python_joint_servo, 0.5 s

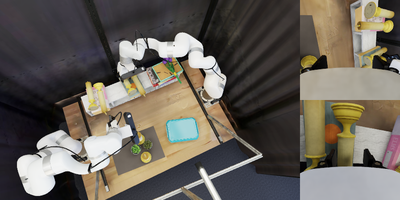R joints -44 35 17 113 9 75 -133, 295 41 250, -25 22 -94, -14 96 26, 53. L joints 28 -35 -38 65 8 92 2, -29 214 405, 48 -6 -87, 87 -9 49, 89. Camera -294 112 1481, 29 -13 -95, -41 -91 0
right.servo_j([-0.760, 0.605, 0.305, 1.969, 0.164, 1.314, -2.322])
right.gripper.move(0.053)
left.servo_j([0.490, -0.608, -0.660, 1.141, 0.147, 1.607, 0.029])
left.gripper.move(0.089)

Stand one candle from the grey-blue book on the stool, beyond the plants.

right.servo_j([-0.801, 0.630, 0.334, 1.993, 0.140, 1.334, -2.270])
right.gripper.move(0.054)
